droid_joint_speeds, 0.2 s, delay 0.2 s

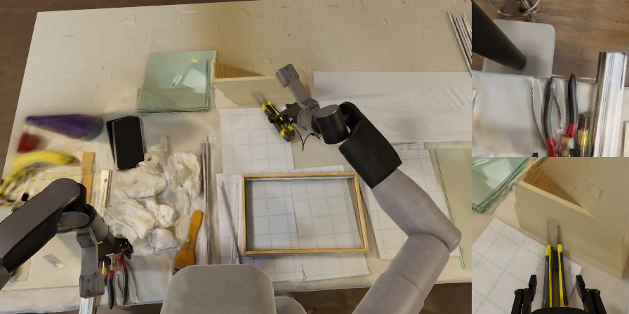R joints 72 46 -67 -84 84 54 -11, 620 -160 62, 60 32 -73, 47 -88 0, 53. L joints 18 115 -8 -121 -9 -49 -68, 238 289 24, -19 -9 -98, -15 99 -6, 45. Camera 8 -13 1038, 44 -1 -90, -5 -100 -1

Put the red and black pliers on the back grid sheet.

[0.03, 0.02, 0.03, -0.03, 0.04, 0.05, -0.03, 0.25, 0.02, -0.02, 0.00, -0.01, 0.04, 0.01, 0.01, 0.38]
